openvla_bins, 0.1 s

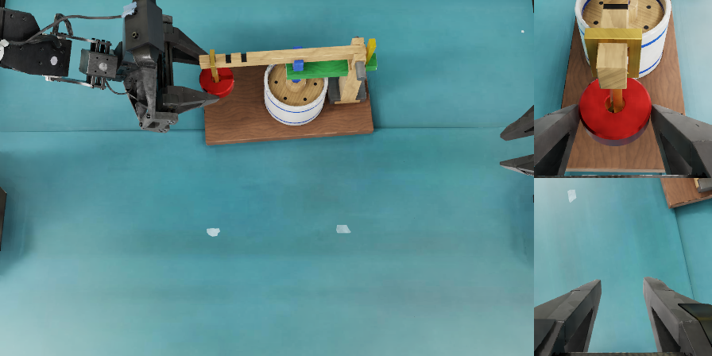R 274 -32 661, -60 12 79, 17 -95 27, 25. L -79 -136 816, 86 6 51, 10 96 -27, 48. Camera 837, 0 -27 -96

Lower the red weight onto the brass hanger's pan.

128 128 128 128 128 128 101 128 128 128 128 128 128 17
